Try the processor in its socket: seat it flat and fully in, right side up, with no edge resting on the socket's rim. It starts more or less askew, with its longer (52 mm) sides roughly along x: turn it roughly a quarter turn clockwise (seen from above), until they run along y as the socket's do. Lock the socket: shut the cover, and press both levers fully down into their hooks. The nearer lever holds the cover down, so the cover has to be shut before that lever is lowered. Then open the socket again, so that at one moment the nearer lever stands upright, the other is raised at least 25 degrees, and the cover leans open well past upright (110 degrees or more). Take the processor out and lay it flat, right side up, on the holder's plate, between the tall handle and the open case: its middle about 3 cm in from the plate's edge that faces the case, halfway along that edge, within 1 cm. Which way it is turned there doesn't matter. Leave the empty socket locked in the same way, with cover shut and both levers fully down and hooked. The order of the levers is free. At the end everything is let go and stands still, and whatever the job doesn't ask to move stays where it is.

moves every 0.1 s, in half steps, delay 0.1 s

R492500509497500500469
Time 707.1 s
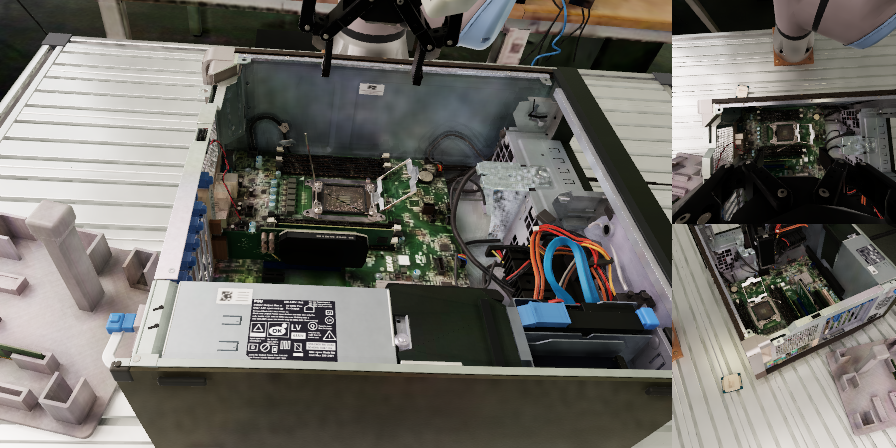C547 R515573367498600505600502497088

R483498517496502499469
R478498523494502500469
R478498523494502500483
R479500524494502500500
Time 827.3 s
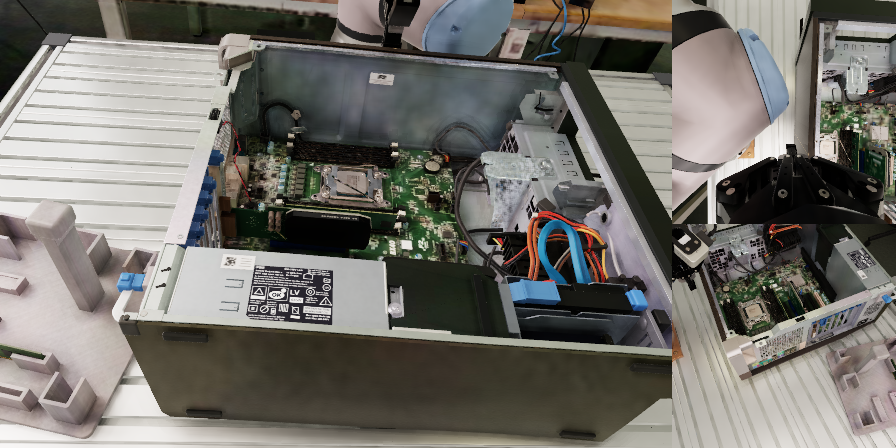C547 R525583406500600499502499400001

R503506500
R501506498
R502508501
R502508501
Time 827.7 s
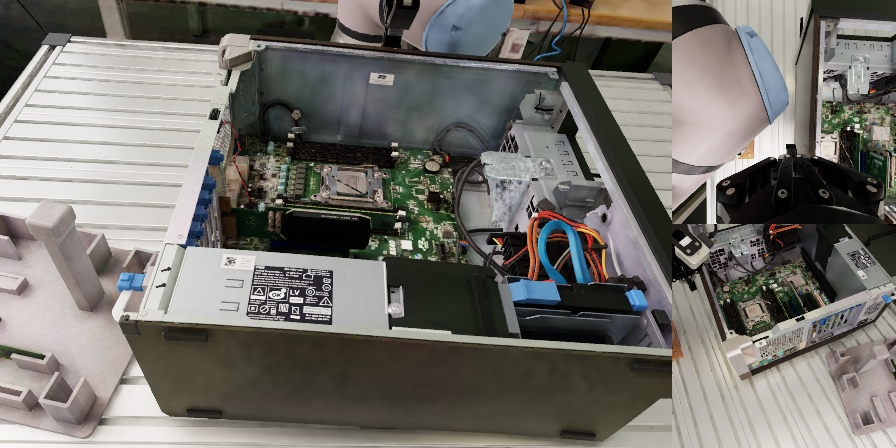C547 R525584406500600499502499400001

R502506501
hold
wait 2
R502502494
R502502489
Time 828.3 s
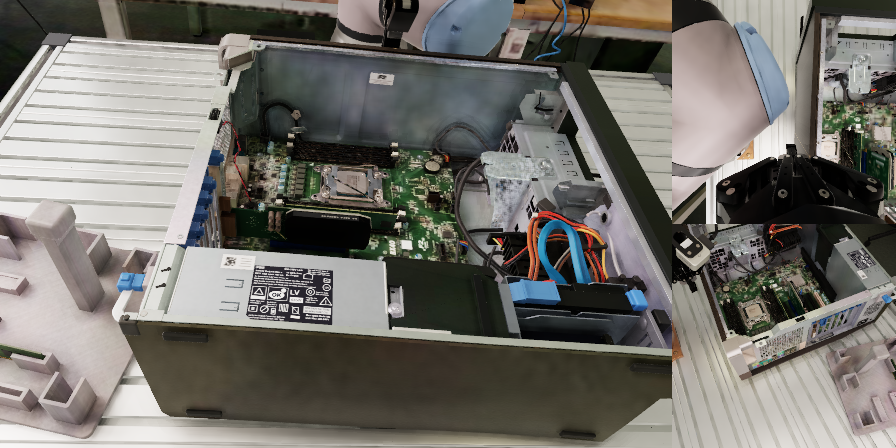C547 R525585406500600499502499400001

R503500484
R503500484
R500498487
R498498490
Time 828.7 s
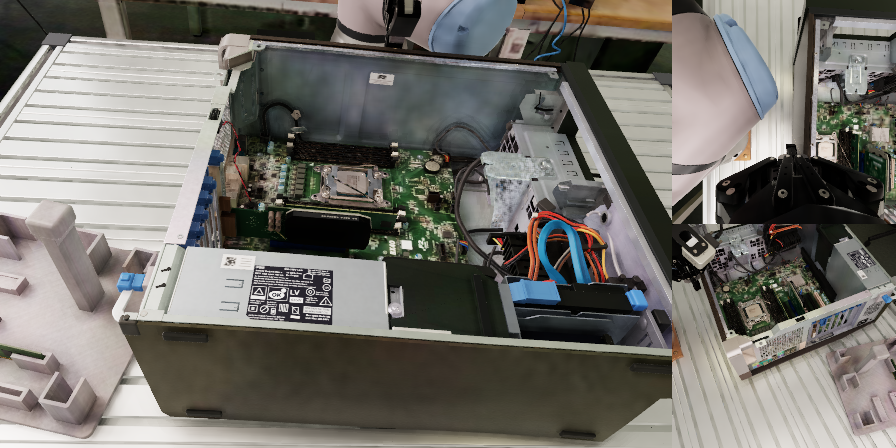C547 R526585404500600499502499400001

R495498493
R495498490
R494498489
R493496486
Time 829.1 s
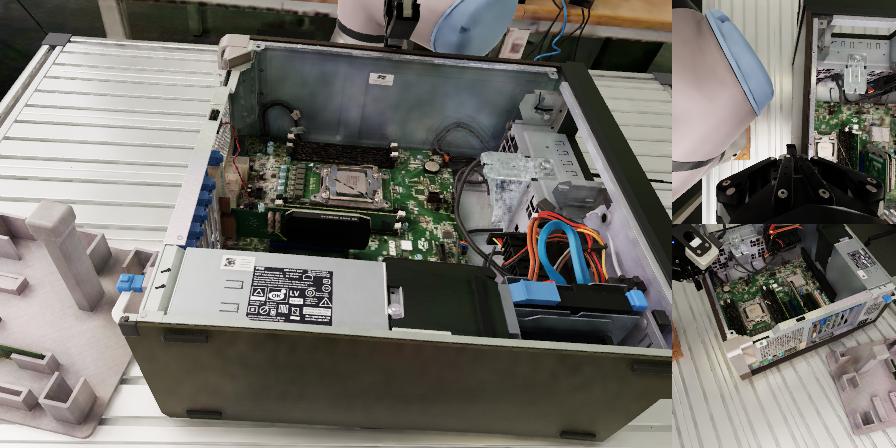C547 R525586403500600500502500400000

R495496488
R500500500500500500500
R500500500
R502498507
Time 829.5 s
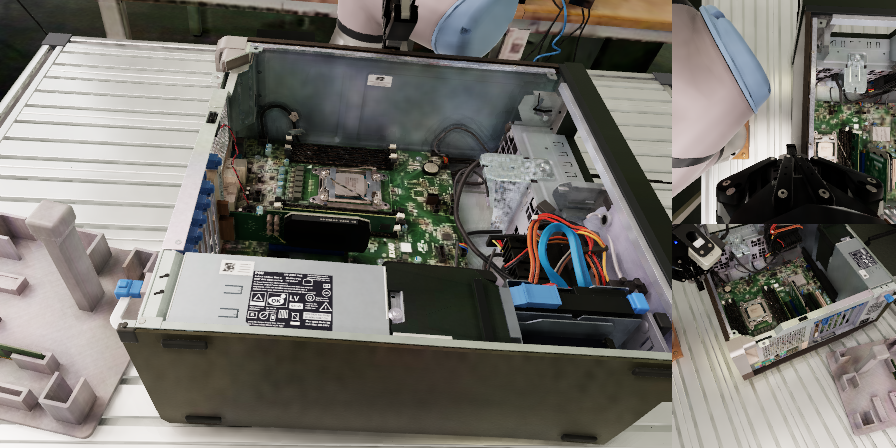C547 R525586402500600500502500400001

R505500512
R505500512
R503500508
hold
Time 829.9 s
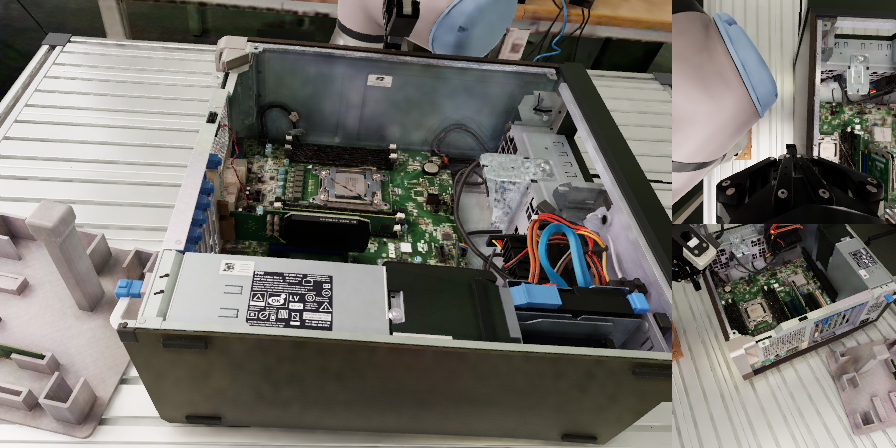C547 R525585404500600500502500400001

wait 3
R489498504499500504500
R478498505499500510500
R465498507498500514500
R466500505500500516500
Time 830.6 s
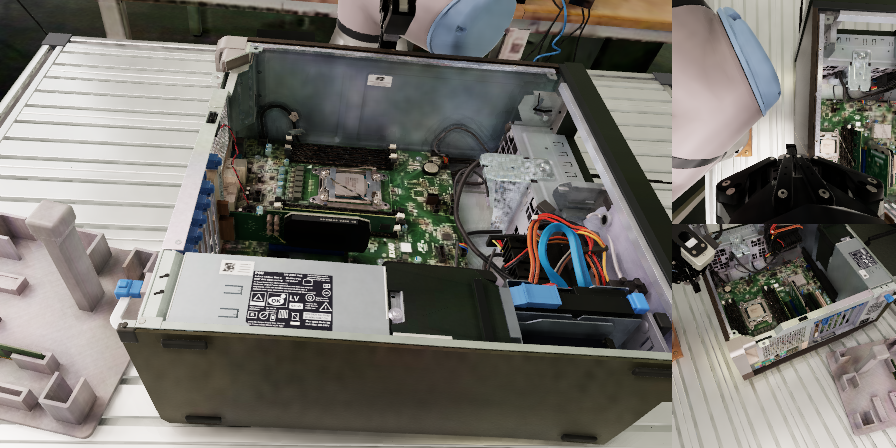C547 R523585404497600500502500400001

R465498507500500513500
R466498505501500511500
R465498504501500511500
R466500503501500511500
